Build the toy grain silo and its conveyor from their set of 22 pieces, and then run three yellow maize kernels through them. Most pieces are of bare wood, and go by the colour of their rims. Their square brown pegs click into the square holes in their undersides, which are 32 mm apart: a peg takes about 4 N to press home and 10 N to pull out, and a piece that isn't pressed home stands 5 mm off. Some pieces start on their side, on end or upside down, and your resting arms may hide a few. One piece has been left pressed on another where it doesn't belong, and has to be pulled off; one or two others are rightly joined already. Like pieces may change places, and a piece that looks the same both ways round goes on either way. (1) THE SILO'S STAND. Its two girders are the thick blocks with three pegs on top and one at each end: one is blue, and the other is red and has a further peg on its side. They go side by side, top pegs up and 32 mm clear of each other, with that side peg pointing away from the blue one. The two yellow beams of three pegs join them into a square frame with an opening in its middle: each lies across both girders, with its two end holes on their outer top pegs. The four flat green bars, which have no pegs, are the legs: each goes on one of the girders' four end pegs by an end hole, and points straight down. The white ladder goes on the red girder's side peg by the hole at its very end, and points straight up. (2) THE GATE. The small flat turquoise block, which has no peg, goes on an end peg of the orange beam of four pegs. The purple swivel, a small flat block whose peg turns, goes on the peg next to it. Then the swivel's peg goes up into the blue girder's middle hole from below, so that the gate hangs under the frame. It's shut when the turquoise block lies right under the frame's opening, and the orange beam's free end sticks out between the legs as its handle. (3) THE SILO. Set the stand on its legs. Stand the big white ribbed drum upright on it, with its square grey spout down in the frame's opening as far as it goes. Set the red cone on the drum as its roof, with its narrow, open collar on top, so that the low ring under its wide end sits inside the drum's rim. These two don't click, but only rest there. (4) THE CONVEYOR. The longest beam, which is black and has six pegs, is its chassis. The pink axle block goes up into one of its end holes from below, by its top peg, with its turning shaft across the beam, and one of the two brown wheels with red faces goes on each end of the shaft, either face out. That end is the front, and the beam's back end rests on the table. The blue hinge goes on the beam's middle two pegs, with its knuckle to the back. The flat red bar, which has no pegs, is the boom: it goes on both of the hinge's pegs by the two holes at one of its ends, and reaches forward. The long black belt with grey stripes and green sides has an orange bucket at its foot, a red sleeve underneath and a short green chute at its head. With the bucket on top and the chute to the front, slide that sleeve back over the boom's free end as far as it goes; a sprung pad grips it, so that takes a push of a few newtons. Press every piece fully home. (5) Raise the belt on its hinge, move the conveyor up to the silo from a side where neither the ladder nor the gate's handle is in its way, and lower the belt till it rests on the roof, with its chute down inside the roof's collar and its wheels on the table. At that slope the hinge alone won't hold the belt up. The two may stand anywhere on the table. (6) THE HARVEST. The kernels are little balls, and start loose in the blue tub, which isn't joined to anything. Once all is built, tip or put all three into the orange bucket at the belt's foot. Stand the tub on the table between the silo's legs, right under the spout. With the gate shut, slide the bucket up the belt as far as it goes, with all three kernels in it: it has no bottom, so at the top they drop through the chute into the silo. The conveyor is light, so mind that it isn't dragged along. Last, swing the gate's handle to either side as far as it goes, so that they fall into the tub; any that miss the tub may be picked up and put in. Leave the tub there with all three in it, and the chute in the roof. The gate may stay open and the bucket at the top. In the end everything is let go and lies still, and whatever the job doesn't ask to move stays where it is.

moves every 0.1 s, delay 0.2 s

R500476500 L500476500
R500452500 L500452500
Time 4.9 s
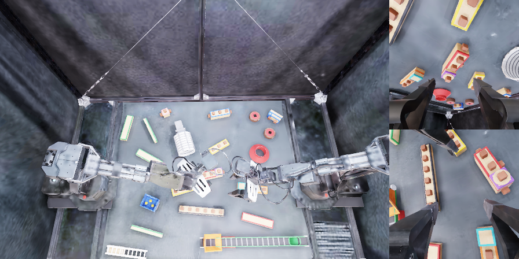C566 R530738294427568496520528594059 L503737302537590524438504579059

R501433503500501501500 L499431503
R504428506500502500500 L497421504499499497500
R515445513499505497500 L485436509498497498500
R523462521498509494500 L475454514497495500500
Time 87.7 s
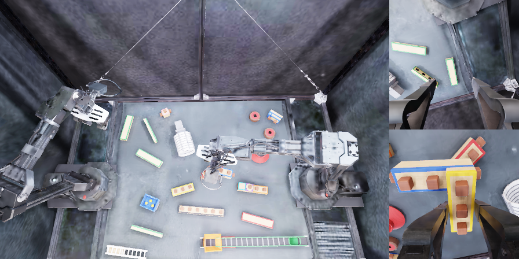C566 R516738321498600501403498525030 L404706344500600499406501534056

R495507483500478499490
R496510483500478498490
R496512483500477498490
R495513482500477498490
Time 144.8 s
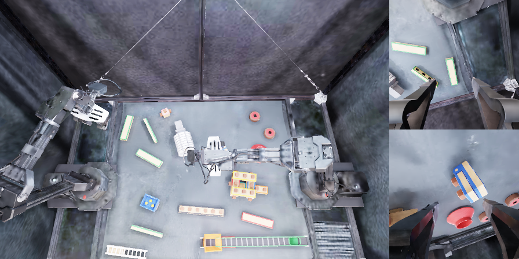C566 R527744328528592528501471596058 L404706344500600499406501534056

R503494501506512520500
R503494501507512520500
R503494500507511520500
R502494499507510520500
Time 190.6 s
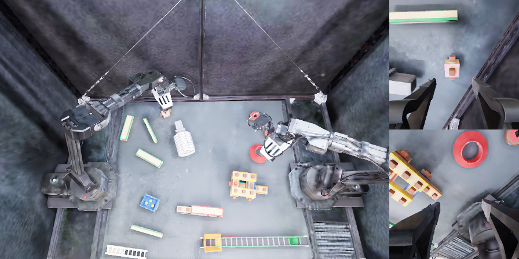C566 R572717322497600501576501565055 L458743386498600498456501590056

R534493522499510499500 L500496501
R534493521499510499500 L500497500
R534493522499511499500
R534493523499511499500
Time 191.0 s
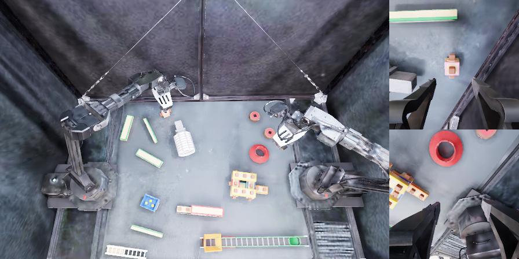C566 R582714330498600502583501556055 L458742386499600499456500590056

R530492522499510499500
R520493516500506500500
R515494514500505500500
R513494513500504500500
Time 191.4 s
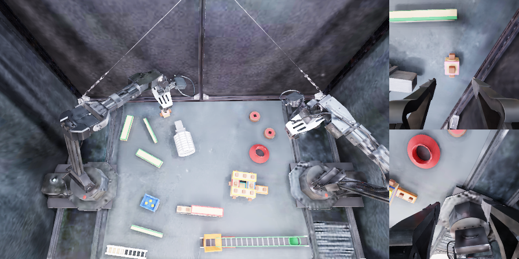C566 R595711338499600501590500544055 L458741386499600500456500590056

R514494514500505500500
R512496512500504500500
R509497510
R507498509499502500500
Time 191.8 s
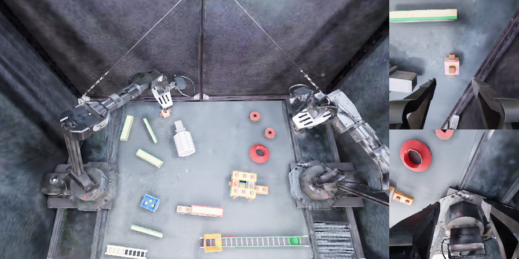C566 R600709341499600502592500539055 L458741386499600500456500590056

R506498509
R506499509499502500500
R505499509
R505498508500502500500
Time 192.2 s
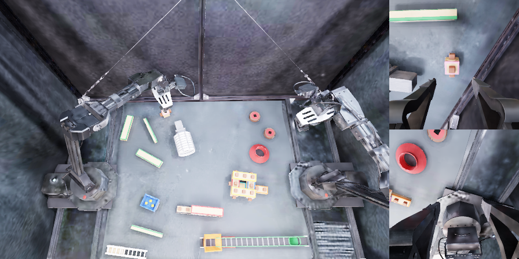C566 R603708343499600502593500536055 L458741386499600500456500590056

R503499506
R501500505
R499500504
R499500504
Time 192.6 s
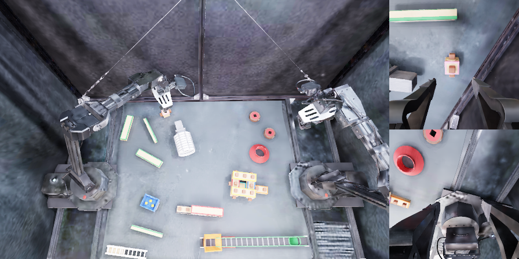C566 R605707344499600502594500534055 L458741386499600500456500590056

R499500504
R499500504
R500501503
R499501502
hold
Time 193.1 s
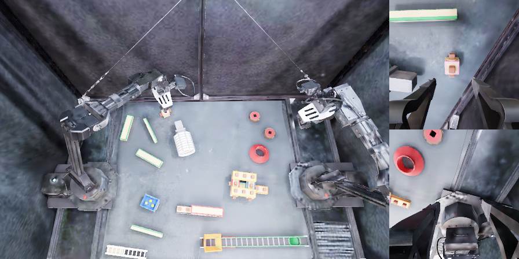C566 R605707345499600502594500534055 L458741386499600500456500590056

hold
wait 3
L499515497499501501500
L498528494498501502500
L498528493497501502500
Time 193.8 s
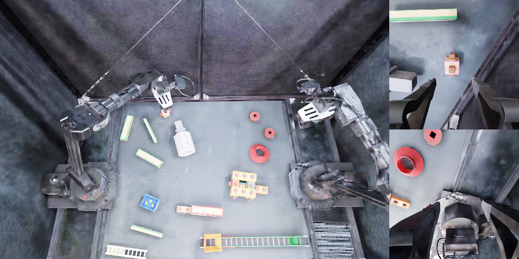C566 R605708345499600502594500534055 L458741386499600500456500590056

L498532495497500502500
L498533497
L498533498
L498526498
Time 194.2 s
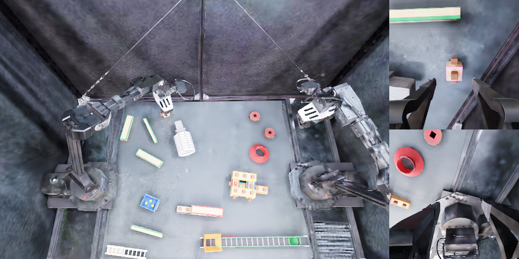C566 R605708345499600502594500534055 L458748385499600499457501590056

L497523498
L498522498
L497521498
L498520498
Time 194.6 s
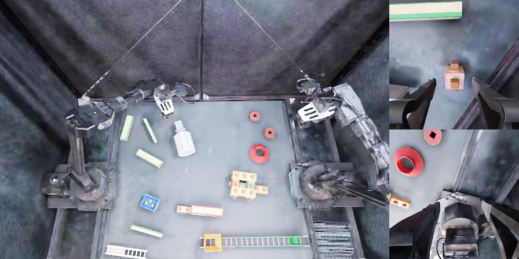C566 R605708345499600502594500534055 L458754385499600499457501590056

L497518497
L496515498
L499510499499500501500
L500506502500500500500
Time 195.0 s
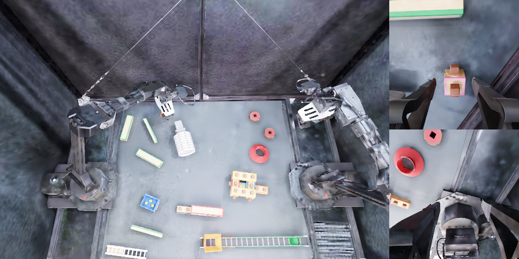C566 R605708345499600502594500534055 L458758385499600499457501590056

L500506501
L499506501
L498506500
L499506500
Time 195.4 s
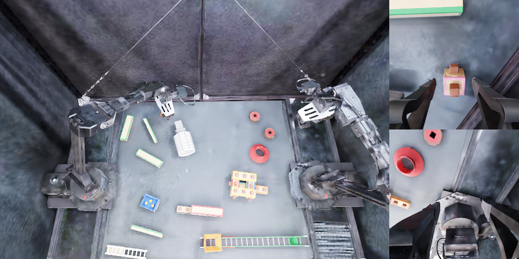C566 R605708345499600502594500534055 L459758385500600500457500590056

L498506500
L499506500
L499506500
L499504500
L499502500
L500501501
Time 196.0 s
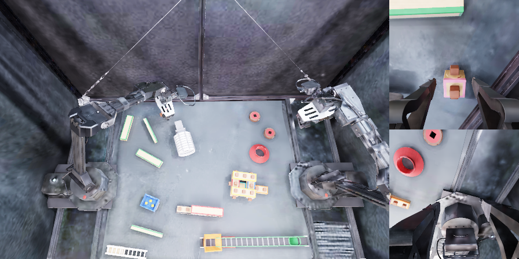C566 R605708345499600502594500534055 L459759385499600499457501590056

hold
L500500500500500500460
L500499501500500500460
L501499501500500500460
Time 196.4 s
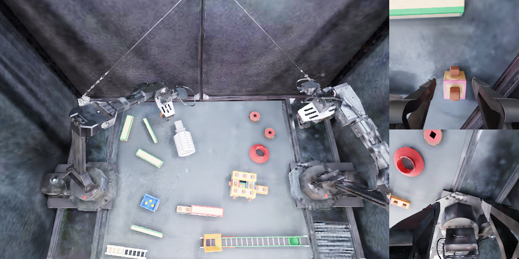C566 R605708345499600502594500534055 L459759385499600499457501590050

L500500500500500500470
L500499500500500500470
L500499500500500500470
hold
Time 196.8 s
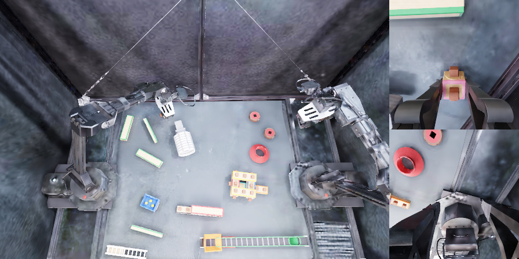C566 R605708345499600502594500534055 L459760385499600498457501590031

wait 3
L500480501
L500460500
L504443497
L508434494502501499490
L517438482502504499490
L525445471501506499490
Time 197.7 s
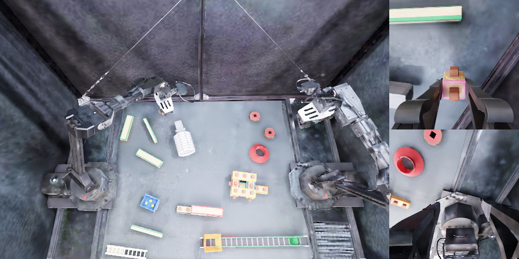C566 R605708345499600502594500534055 L458751385498600497457502590031

L532452462501507499490
L534457459501508499490
L532469462502507498490
L530478464501506498490
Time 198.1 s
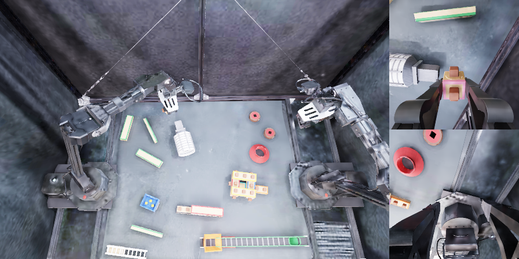C566 R605708345499600502594500534055 L467732375497600497464501593031

L526484468501505499490
L526488469501505499490
L527492468501506499490
L528496467501506499490
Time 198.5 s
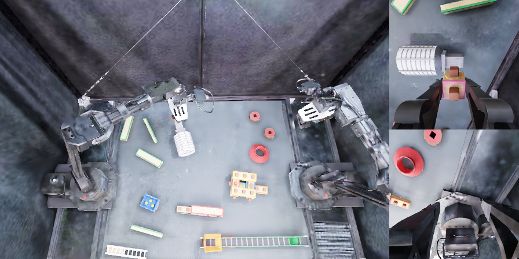C566 R605708345499600502594500534055 L477725363498600498472501596031

L528499468500506500490
L527502467500506500490
L527502467500505500490
L527504468500505500490
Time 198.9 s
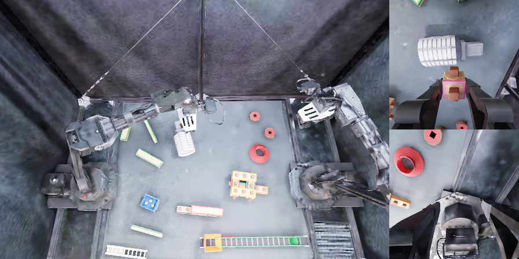C566 R605708345499600502594500534055 L487723352499600499480501598031

L527507468500505500490
L527509468500506500490
L525514469500505500490
L525519471500505500490
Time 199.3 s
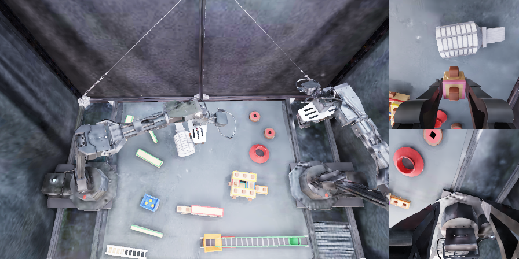C566 R605708345499600502594500534055 L497725341499600499487501599031

L524522472500505500490
L523525475500504500490
L522527475500504500490
L521528477500503499490
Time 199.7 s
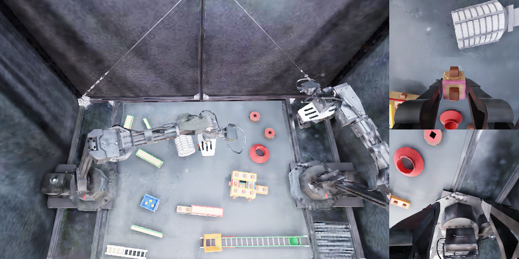C566 R605708345499600502594500534055 L505731332498600499494501600031

L516533483501502499490
L511535489
L506536493500501500490
L501528496
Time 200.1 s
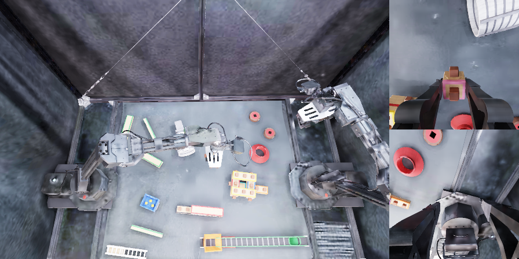C566 R605708345499600502594500534055 L512741324499600499499501600031

L499525498
L498522499
L497522498
L497518498
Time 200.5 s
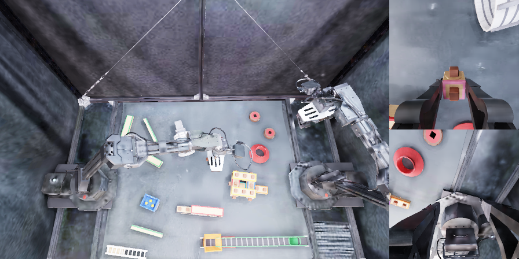C566 R605708345499600502594500534055 L514750324500600499499501600031

L497516498
L497515498
L497510498
L497509498
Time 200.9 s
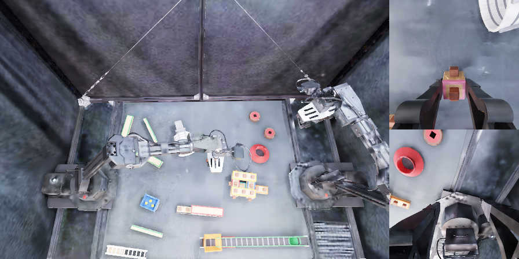C566 R605708345499600502594500534055 L514755324500600499499501600031

L496511498
L497512498
L497511498
L496508498
